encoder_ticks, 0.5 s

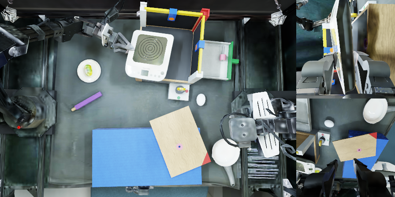R joints 6 -39 23 1 86 -1, -33 -256 297, -5 31 -95, -99 -14 1, 32. L joints 57 31 21 -97 77 51, 234 50 130, -37 -92 -9, 2 9 -100, 29. Camera -4 5 848, 8 -2 -100, 0 -100 2
2116,1603,2314,2064,3029,2041,32,2691,2403,2284,949,2929,2623,29

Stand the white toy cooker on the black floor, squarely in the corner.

2116,1603,2314,2064,3029,2041,32,2696,2403,2284,916,2882,2635,0
